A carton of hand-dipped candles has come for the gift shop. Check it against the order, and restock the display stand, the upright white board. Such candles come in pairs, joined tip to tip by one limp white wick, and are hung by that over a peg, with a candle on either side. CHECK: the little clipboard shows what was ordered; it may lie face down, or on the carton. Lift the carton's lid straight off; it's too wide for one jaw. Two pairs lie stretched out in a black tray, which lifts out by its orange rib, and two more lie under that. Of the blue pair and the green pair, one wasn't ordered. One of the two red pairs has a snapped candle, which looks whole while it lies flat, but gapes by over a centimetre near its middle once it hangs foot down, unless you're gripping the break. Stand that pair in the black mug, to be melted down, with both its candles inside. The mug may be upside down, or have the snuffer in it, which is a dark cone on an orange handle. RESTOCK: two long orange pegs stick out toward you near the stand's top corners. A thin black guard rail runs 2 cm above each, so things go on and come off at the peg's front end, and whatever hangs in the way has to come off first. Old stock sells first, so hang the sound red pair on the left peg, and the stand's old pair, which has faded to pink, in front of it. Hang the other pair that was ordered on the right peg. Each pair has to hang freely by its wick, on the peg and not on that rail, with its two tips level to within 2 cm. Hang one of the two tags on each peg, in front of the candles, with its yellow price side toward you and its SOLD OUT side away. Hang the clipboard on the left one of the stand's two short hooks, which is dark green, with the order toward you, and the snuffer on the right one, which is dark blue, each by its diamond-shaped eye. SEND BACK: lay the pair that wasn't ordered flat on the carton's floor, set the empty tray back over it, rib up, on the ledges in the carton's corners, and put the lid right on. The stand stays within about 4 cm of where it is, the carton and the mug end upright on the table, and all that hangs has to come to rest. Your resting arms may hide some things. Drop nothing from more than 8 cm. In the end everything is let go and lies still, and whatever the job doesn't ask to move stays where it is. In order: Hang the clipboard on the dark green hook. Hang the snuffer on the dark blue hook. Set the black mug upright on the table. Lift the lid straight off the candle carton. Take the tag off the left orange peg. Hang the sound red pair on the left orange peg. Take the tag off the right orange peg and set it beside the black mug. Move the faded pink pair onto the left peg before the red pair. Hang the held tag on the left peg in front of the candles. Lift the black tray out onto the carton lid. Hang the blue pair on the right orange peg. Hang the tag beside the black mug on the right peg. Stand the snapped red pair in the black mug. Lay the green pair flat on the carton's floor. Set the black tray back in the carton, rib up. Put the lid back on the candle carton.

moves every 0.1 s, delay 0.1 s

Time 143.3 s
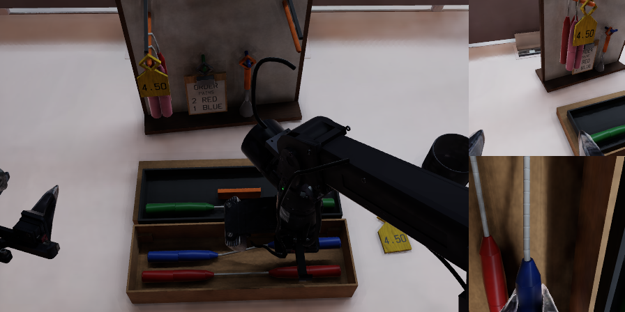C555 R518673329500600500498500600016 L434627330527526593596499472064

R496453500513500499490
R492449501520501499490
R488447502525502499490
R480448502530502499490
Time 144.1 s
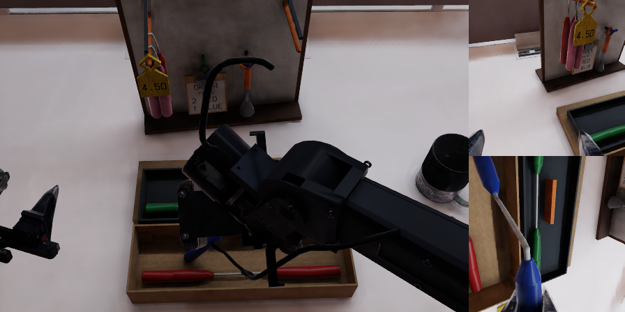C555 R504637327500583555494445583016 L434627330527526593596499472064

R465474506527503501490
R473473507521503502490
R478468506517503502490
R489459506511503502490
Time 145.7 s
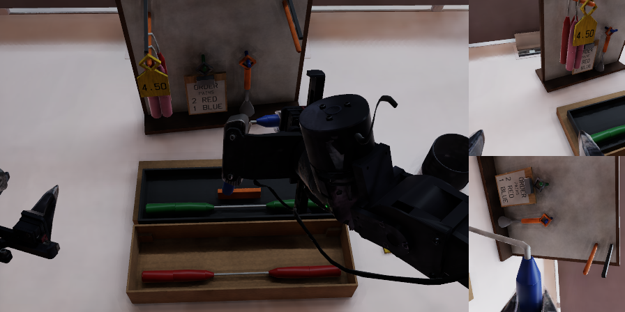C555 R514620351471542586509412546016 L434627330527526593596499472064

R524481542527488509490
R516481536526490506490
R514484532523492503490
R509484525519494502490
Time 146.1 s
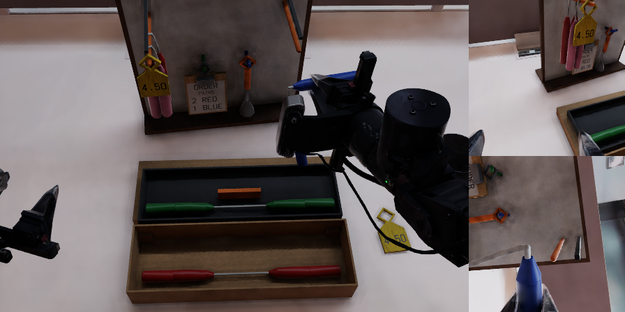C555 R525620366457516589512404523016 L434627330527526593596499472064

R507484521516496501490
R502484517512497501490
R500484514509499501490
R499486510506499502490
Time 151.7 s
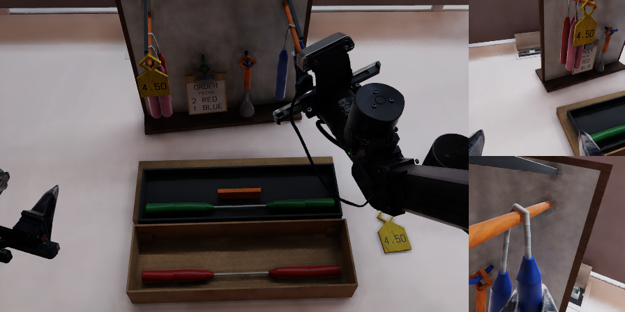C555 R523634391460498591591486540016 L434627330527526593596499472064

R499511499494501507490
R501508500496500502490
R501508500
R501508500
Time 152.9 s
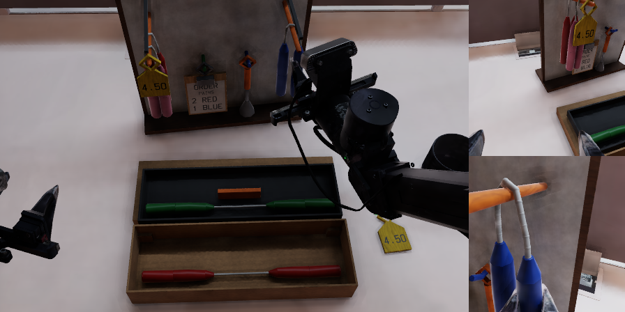C555 R523637391461500592592497539016 L434627330527526593596499472064

hold
hold
hold
hold
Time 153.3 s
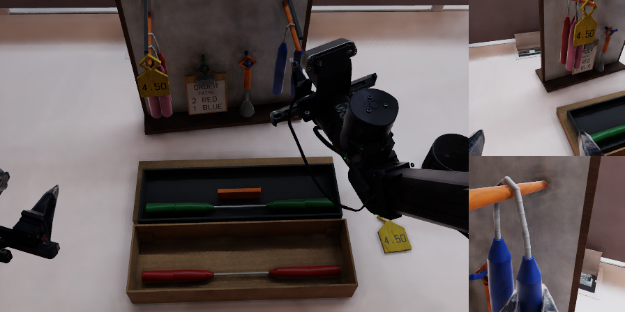C555 R523637391461500592592497539016 L434627330527526593596499472064

hold
hold
hold
hold
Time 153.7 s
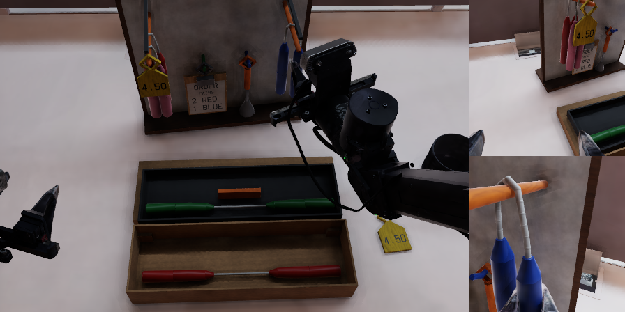C555 R523638391461501592592497539016 L434627330527526593596499472064

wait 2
R500500500500500500514
R500500500500500500513
R500500500500500500510
hold
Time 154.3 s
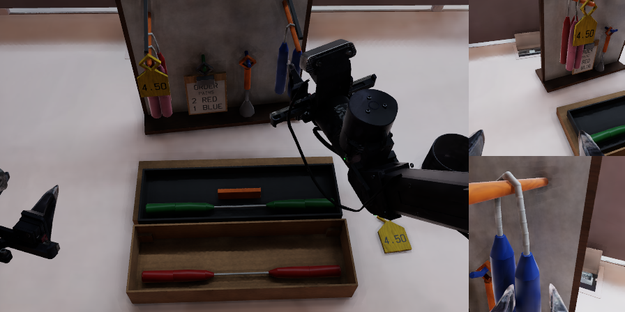C555 R523638391461501592592497540027 L434627330527526593596499472064

R500498500
R500498500
R502498496
R504498492
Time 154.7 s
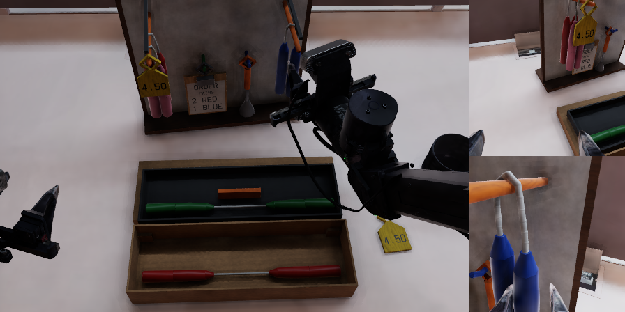C555 R523638391461501592592497540028 L434627330527526593596499472064

R510496479
R515491469
R518493465500501500500
R518497466496501499500
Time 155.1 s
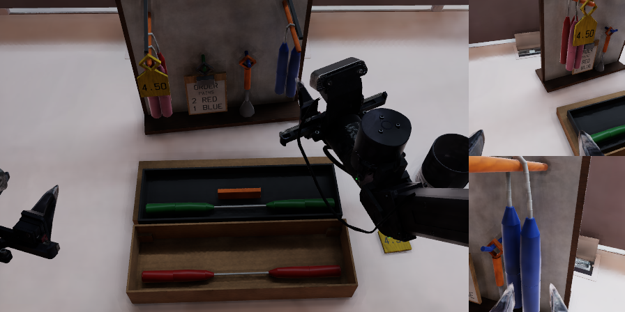C555 R526640383461504592592497539028 L434627330527526593596499472064

R520506469487503496500
R521516472480504494500
R525526469472505492500
R530533465466507491500
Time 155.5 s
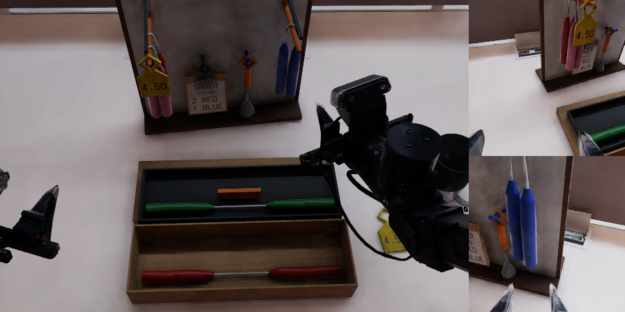C555 R534642369464521591593499537028 L434627330527526593596499472064

R532536461463508490500
R532537459463507490500
R532535457463507490500
R532534457463507490500
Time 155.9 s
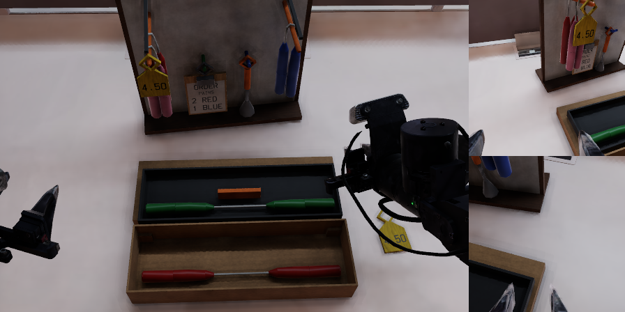C555 R545653355476562575596502529028 L434627330527526593596499472064

R532532456463507491500
R533531455463507491500
R529529457466506492500
R525525461470505493500
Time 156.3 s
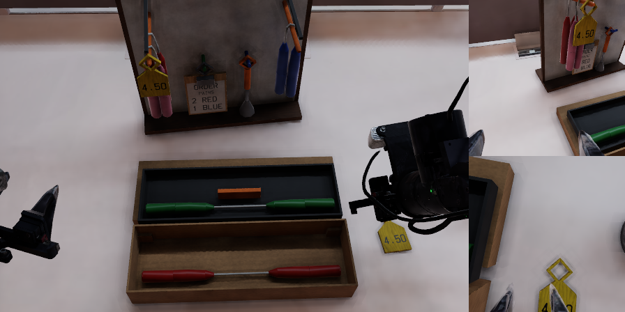C555 R556664341490590541598502519028 L434627330527526593596499472064

R518517471479503495500
R513511479485502496500
R507504489492501498500
R504501495496501499500
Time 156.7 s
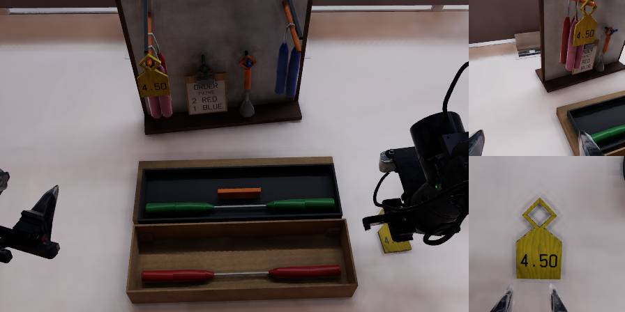C555 R562669332496598520599501514028 L434627330527526593596499472064

R502500497
R502500497
R502500497
R502500497
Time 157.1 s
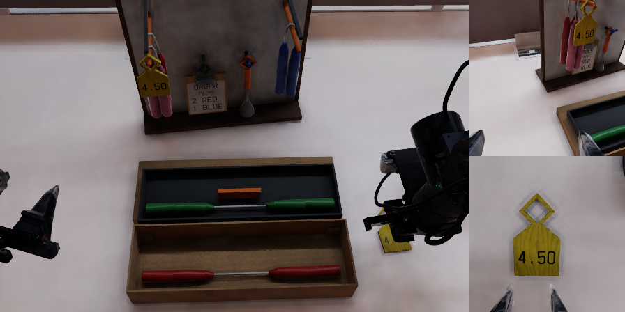C555 R562670331496598517599501514028 L434627330527526593596499472064

R501500498
hold
hold
hold
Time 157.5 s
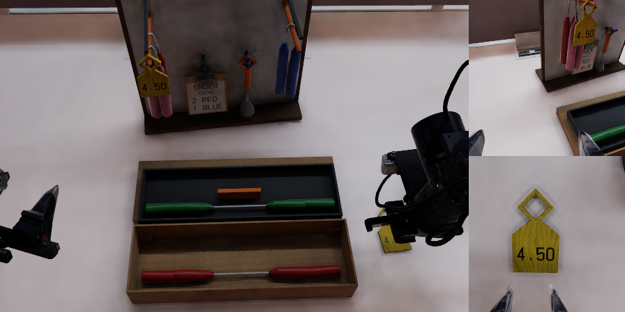C555 R563670331497599516599501514028 L434627330527526593596499472064

R500502501500500500540
R499503503500500500540
R499506506500501500528
R498508509501501500509
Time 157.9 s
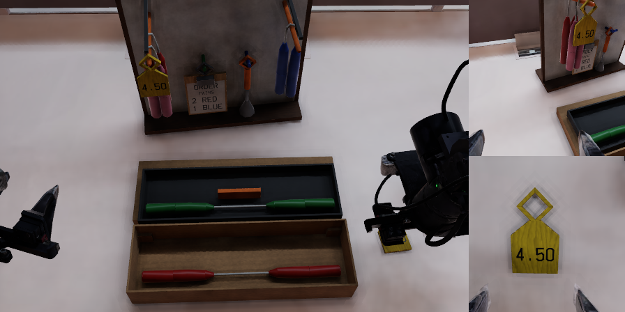C555 R563671331497599515599501514064 L434627330527526593596499472064

R498510509
R497511510
R498513508
R498514506
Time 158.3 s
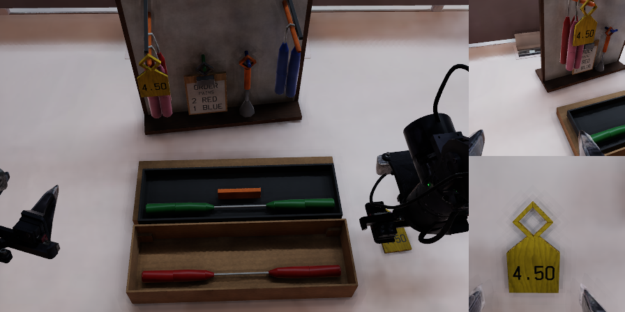C555 R562674333497599515599501513069 L434627330527526593596499472064

R498515505
R498516504
R499512504
R499509503
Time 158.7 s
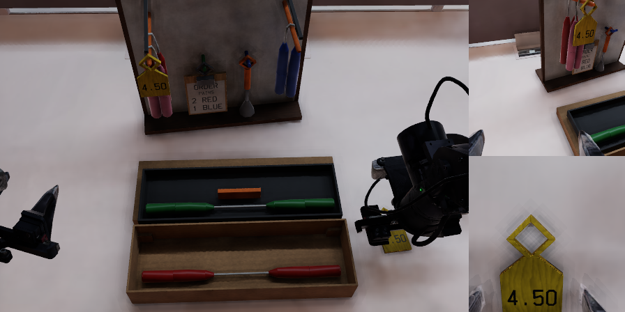C555 R562680335497599515599501513069 L434627330527526593596499472064

R499504502
R499502501
hold
hold
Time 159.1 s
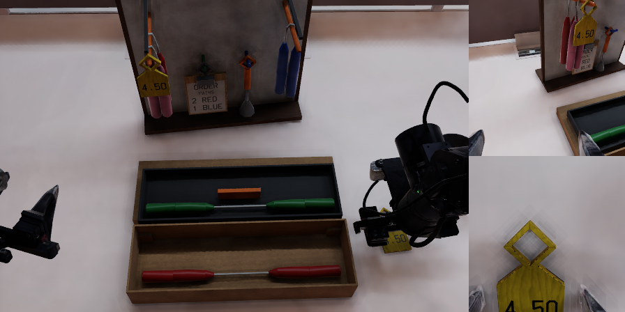C555 R562681335497599516599501513069 L434627330527526593596499472064

R499501500500501500460
R499501500500501500460
R499500500500500500460
R500500500501500500460
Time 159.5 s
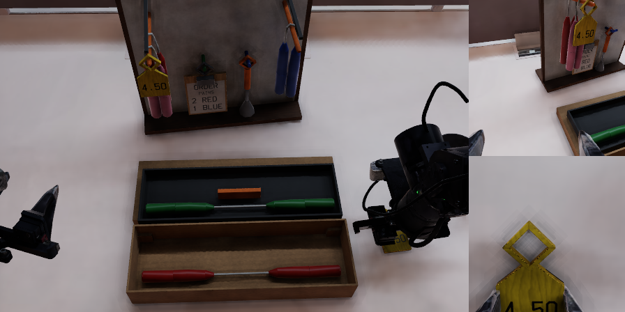C555 R562682335498599516599501512043 L434627330527526593596499472064

R500500500500500500460
R500500500500500500460
R500495500
R501491500
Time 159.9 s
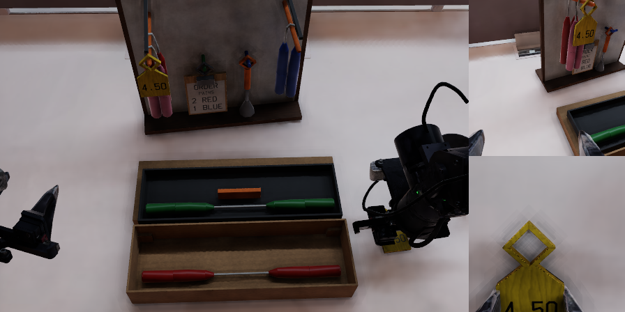C555 R562682335497599516599501512043 L434627330527526593596499472064

R501479500
R501468499
R497465501504498500490
R494469502507497500490
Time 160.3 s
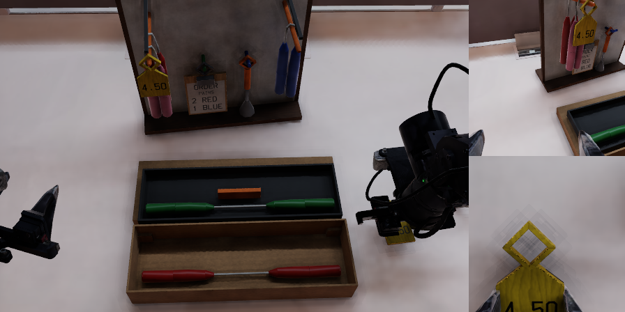C555 R562674336497598517599500512043 L434627330527526593596499472064

R486473508515496499490
R481474514523495499490
R474471522532494500490
R471467528537494501490
